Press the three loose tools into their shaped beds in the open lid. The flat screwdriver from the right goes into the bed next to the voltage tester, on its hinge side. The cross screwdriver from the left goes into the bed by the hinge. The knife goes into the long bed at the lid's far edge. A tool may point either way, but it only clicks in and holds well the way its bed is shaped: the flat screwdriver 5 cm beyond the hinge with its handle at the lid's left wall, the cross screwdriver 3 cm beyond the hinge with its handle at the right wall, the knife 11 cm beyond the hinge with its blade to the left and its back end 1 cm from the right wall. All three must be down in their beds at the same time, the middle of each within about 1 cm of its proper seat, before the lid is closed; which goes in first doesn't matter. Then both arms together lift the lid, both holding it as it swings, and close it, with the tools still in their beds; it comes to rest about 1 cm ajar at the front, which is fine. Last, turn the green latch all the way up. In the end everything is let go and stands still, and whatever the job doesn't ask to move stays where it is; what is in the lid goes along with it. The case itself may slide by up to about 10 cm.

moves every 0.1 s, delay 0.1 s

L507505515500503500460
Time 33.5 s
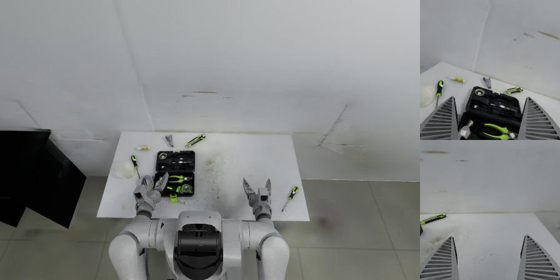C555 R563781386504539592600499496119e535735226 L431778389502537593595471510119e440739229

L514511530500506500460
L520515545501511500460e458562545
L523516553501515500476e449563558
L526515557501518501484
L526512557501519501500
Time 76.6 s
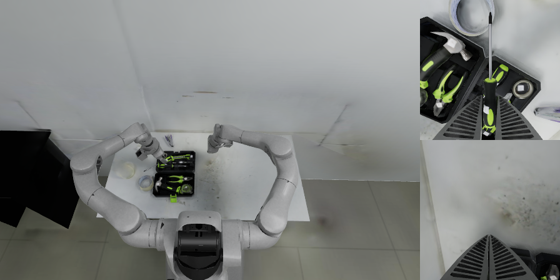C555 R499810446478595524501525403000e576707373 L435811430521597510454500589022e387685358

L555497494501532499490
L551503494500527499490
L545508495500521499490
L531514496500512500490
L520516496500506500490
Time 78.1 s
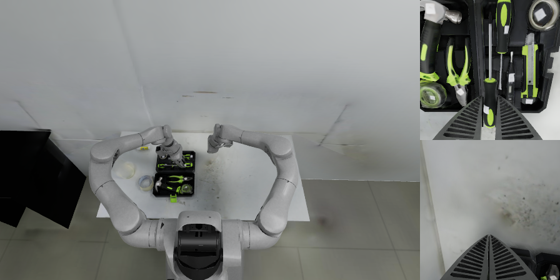C555 R499810446478595524501525403000e576707373 L462817426525597500501500600022e400686369

L500521497
L500518497
L500513499
L500510499
L500505500e505500503
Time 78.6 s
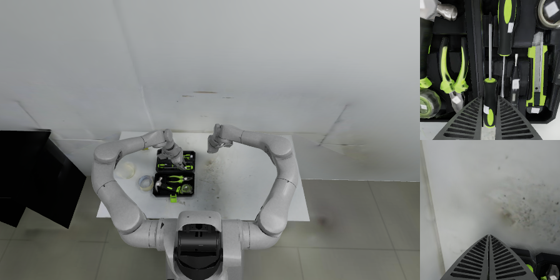C555 R499810446479595524501525403000e576707373 L462825426525597500501500600022e401690370

L500502500e505498502
L501498501
hold
hold
hold
L501499500500500500514
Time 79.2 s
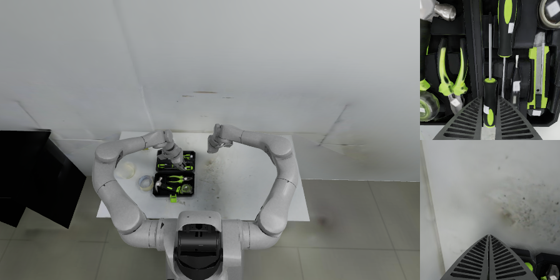C555 R499810446479595524501525403000e576707373 L462826426524597500501500600022e403690371

L501500500500500501513
L501500500500500501512
hold
hold
hold
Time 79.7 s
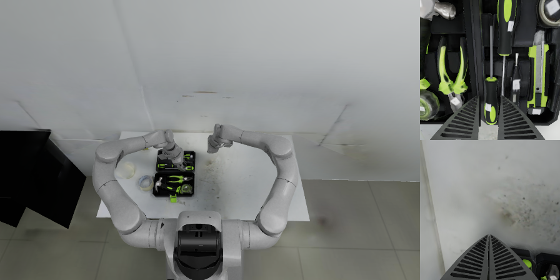C555 R499810446479595524501525403000e576707373 L462826426524597500501500600033e403689371

hold
L500496500
L500492501
L501491500
L502493499
L503496498
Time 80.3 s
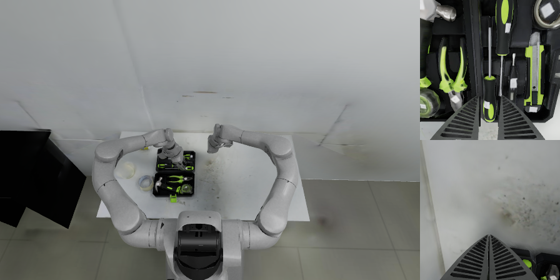C555 R499810446479595524501525403000e576707373 L462823426523597500501500600033e403688371

L503498498
L502499498
L502499499
L502499499
L501499499
L501500499
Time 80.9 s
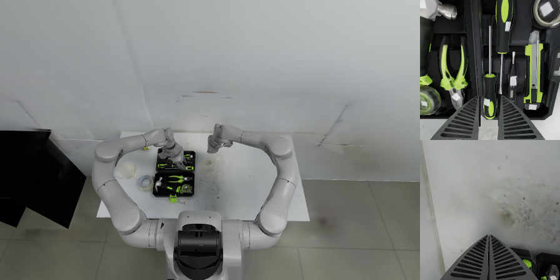C555 R499810446479595524501525403000e576707373 L463822426524597500501500600033e403688371

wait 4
L500500499500500500467
L500500499500500500467
L500500500500500500486
hold
hold
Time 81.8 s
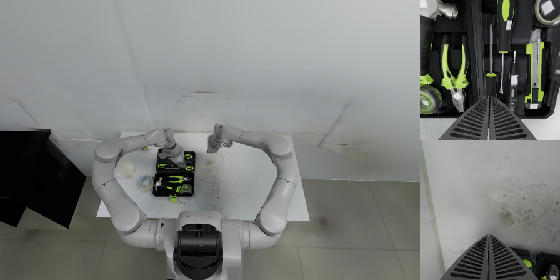C555 R499810446479595524501525403000e576707373 L463822426523597500501500600000e403688371

hold
L499501500
L499503500
L499504500
L500504501
L500504501
L501504500
L501503500
L501503500
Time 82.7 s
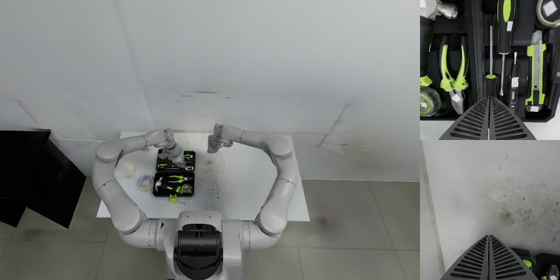C555 R499810446479595524501525403000e576707373 L463824426523597500500500600000e403689371

L501503500
L501503500
L501504501
L501504501e505498502
L501504501e505497502
